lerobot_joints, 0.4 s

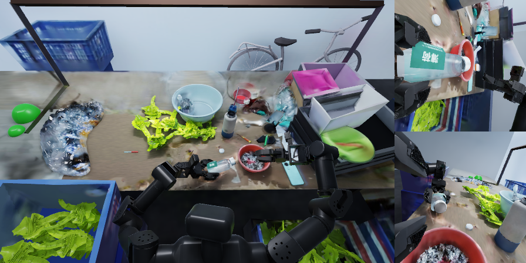R joints -86 -63 61 -59 -107 89 37, 489 -270 189, 21 91 -36, 21 -40 -89, 79. L joints -42 33 -40 -110 41 41 -34, 481 -76 67, 22 -91 -34, -97 -24 1, 55. Camera -96 58 1105, 64 -2 -77, -2 -100 1
{"right_j1.pos": -86.0, "right_j2.pos": -62.6, "right_j3.pos": 60.9, "right_j4.pos": -59.3, "right_j5.pos": -107.2, "right_j6.pos": 89.3, "right_j7.pos": 36.8, "right_grip.pos": 96, "left_j1.pos": -41.9, "left_j2.pos": 33.3, "left_j3.pos": -40.3, "left_j4.pos": -110.4, "left_j5.pos": 40.9, "left_j6.pos": 41.4, "left_j7.pos": -33.6, "left_grip.pos": 67}

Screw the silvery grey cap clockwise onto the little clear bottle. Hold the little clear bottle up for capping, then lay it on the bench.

{"right_j1.pos": -92.8, "right_j2.pos": -64.8, "right_j3.pos": 69.0, "right_j4.pos": -59.9, "right_j5.pos": -98.5, "right_j6.pos": 89.4, "right_j7.pos": 49.3, "right_grip.pos": 98, "left_j1.pos": -50.0, "left_j2.pos": 33.7, "left_j3.pos": -44.2, "left_j4.pos": -110.8, "left_j5.pos": 40.1, "left_j6.pos": 53.3, "left_j7.pos": -33.7, "left_grip.pos": 17}
